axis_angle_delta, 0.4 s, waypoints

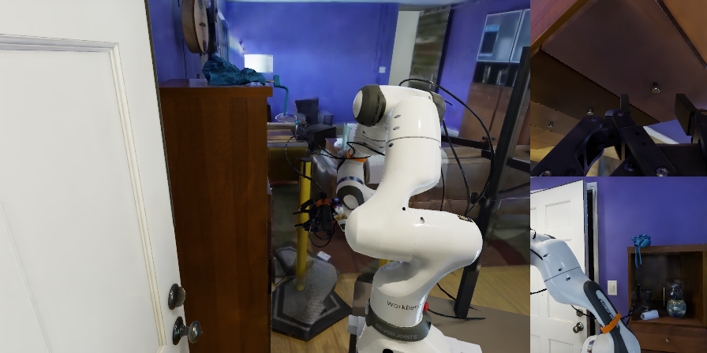R 503 337 -540, 9 89 -45, 59 31 75, 45. Camera -618 113 102, 88 29 -37, 31 -95 0

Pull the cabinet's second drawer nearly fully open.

position: 5.9 6.8 -3.0; rotation: 0.20 0.68 -0.70 4.8; gripper: 4.5
